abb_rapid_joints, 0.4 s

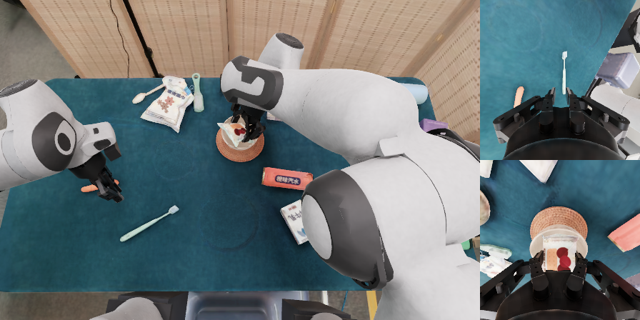R joints 15 35 5 -103 25 128 13, 567 17 77, -23 32 -92, -83 -56 1, 60. L joints -6 -8 23 -150 -4 121 29, 324 324 150, -31 -22 -93, -76 -53 38, 24. Camera 161 -11 861, 36 2 -93, 7 -100 0
T_ROB_R: MoveAbsJ [15.0,35.4,4.8,-102.6,24.7,128.3,12.7], vmax, fine, tool0;
T_ROB_R: g_MoveTo 60.4;
T_ROB_L: MoveAbsJ [-6.0,-8.1,23.2,-150.0,-4.3,121.4,29.4], vmax, fine, tool0;
T_ROB_L: g_MoveTo 24.0;

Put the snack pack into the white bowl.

T_ROB_R: MoveAbsJ [14.2,35.6,5.4,-102.3,24.5,128.6,12.6], vmax, fine, tool0;
T_ROB_R: g_MoveTo 20.3;
T_ROB_L: MoveAbsJ [-6.0,-8.1,23.2,-150.0,-4.3,121.7,29.4], vmax, fine, tool0;
T_ROB_L: g_MoveTo 24.1;
